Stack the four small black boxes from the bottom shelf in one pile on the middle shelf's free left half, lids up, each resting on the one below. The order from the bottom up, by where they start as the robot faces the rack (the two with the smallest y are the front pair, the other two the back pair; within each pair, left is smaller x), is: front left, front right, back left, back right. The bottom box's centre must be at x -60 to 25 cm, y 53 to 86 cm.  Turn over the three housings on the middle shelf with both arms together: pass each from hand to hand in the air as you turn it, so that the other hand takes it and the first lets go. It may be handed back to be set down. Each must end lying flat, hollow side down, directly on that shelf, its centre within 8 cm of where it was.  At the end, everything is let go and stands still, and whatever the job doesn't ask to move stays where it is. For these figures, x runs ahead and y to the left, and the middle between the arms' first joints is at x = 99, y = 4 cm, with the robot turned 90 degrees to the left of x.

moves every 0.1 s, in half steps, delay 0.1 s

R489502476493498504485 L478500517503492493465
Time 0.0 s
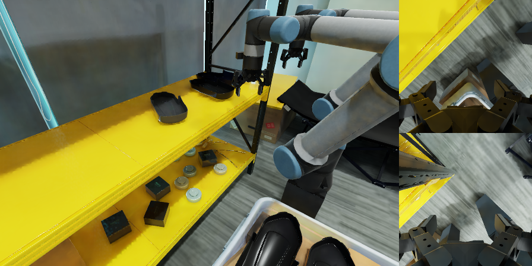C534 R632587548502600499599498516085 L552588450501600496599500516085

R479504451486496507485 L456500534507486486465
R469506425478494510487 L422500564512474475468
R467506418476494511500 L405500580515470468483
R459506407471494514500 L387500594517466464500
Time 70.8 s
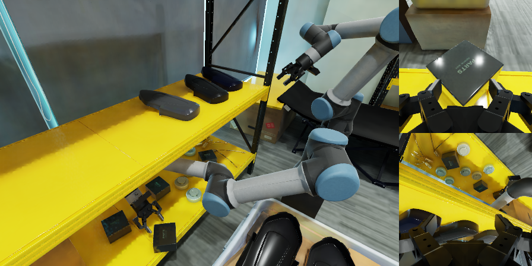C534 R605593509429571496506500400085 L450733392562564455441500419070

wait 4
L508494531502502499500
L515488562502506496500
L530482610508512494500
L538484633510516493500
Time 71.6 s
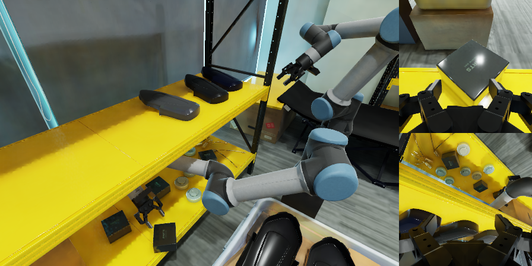C534 R605593509429571496506500400085 L452730402562564454439503421070

L548486651514520496500
L551490651513520494500
L557496650515522497500
L558498649515522497500
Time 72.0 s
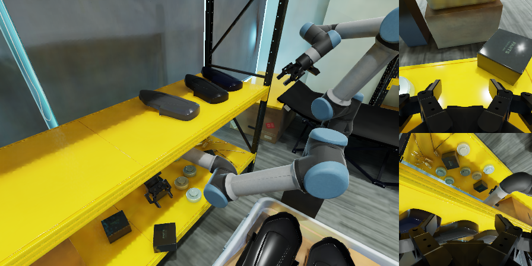C534 R605593509429571496506500400085 L459726429558567453430511429070

L561502649517524501500
L563502648516524499500
L566506646517526503500
L569508644518526505500
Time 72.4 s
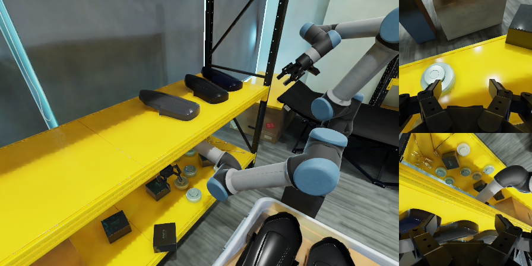C534 R605593509429571496506500400085 L469725456550573453420517442070

L572512644519526507500
L574512643519526507500
L574514643520528508500
L575514642522530512500
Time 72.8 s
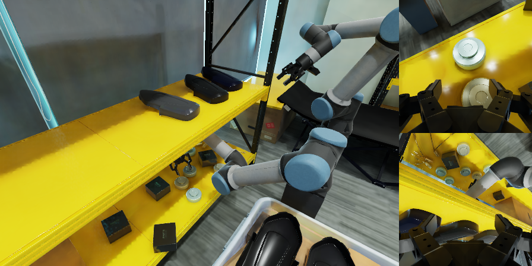C534 R605593509429571496506500400085 L480725480540580455412518456070

L576516639521530513500
L578516638521528513500
L578516638519528514500
L579516640520528516500
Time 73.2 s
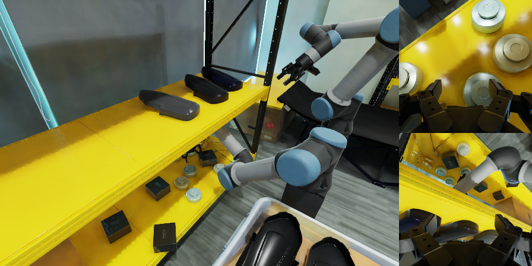C534 R605593509429571496506500400085 L494726509523589461404515477070

L578518638520530516500
L579520637520530516500
L577522629520528516500
L574524621518526517500
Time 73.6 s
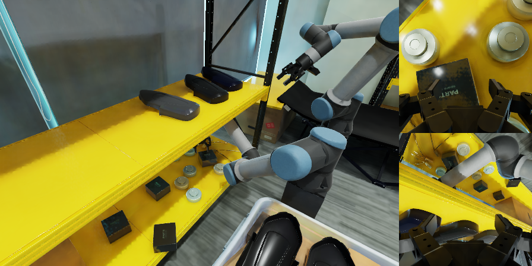C534 R605593509429571496506500400085 L508727535507595471400507496070

L557522592513520513500
L544520569508514509500
L523518531504508502500
L512512511
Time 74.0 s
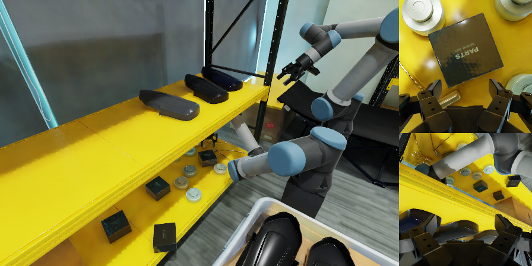C534 R605593509429571496506500400085 L516730549499597477400500506070

L503508498
L502508496
L502508496
L502508496
